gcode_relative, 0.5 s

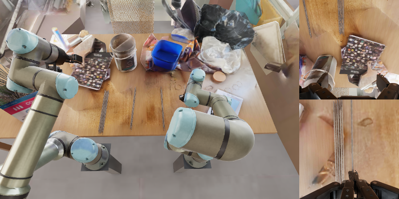R 336 -282 50, 0 0 -100, 4 100 0, 3. L 378 355 423, 50 -3 -87, 1 100 -3, 88. Camera -174 -16 1038, 48 -1 -88, -2 -100 0

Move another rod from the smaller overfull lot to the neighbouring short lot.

T1 G91 G1 X-8.0 Y131.2 Z-14.1 A0.1 B0.0 C1.9 S0.0
